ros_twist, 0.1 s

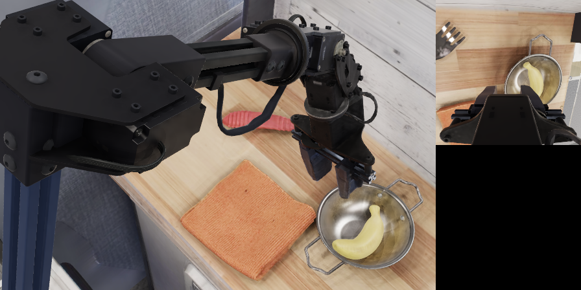R 336 -6 56, 2 -29 -96, 2 -96 29, 29. Camera 36 -176 605, 36 42 -84, 76 -65 0

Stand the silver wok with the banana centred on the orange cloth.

twist: {linear: {x: -0.002, y: -0.004, z: -0.011}, angular: {x: 0.00, y: 0.00, z: 0.00}}
gripper: {position: 0.029}
